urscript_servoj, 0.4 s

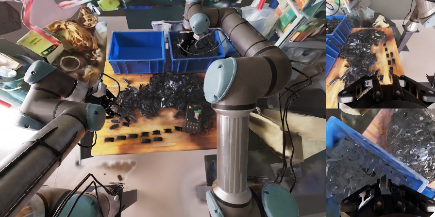R joints 94 -39 49 -100 -90 -34, 806 -122 106, 0 0 -100, -62 79 0, 30. L joints 80 -101 132 -128 -122 -101, 370 236 172, -1 -53 -85, -100 1 0, 38. Camera 72 62 768, 46 -4 -89, -5 -100 2
servoj([1.6392, -0.6767, 0.8575, -1.7528, -1.5736, -0.5963]) # right
rq_move(167) # right
servoj([1.3970, -1.7592, 2.3120, -2.2296, -2.1206, -1.7643]) # left
rq_move(144) # left

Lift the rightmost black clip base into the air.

servoj([1.6363, -0.7451, 0.8184, -1.6548, -1.5571, -0.6466]) # right
rq_move(168) # right
